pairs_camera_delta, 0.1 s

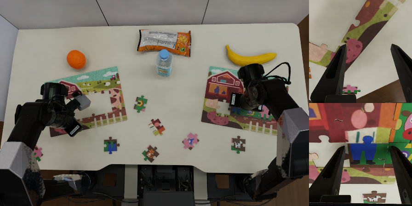R 321 13 830, 5 19 98, 98 19 -9, 60. L -289 74 800, 6 19 98, 72 68 -17, 59. Camera 849, -5 -19 -98

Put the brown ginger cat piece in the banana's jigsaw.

R: position x=-18 y=+5 z=-21 rotation rx=-0.2 ry=+0.4 rz=+2.0 grip=-1 | L: position x=+0 y=+0 z=+0 rotation rx=-0.1 ry=+0.0 rz=+0.0 grip=-1
